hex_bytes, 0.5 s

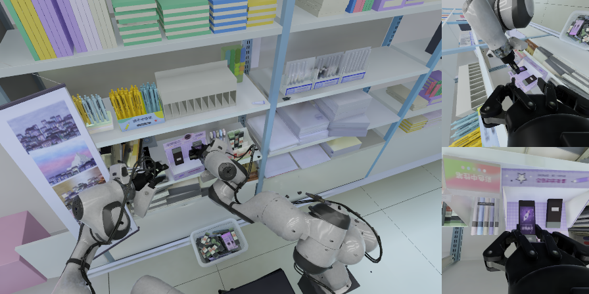R -112 889 894, -40 44 81, -90 -1 -44, 44. L -227 801 664, 54 42 73, -42 88 -20, 65. Camera 1011, 0 70 71, 100 0 0

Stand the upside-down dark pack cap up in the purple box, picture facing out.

8757F1925806904804F3B7FA806800800800800462
